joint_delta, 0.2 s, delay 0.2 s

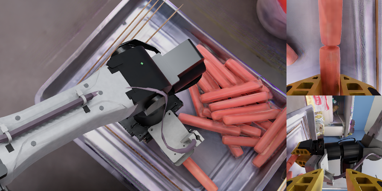R joints 3 23 8 14 -65 -91, 163 -68 403, 36 93 0, -1 0 100, 26. L joints -30 101 78 -64 11 82, 274 40 285, -6 -19 -98, -93 37 -2, 17. Camera 146 2 1001, 23 11 -97, 43 -90 0

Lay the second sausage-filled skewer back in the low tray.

R500499499500500502501 L494508476501466502497
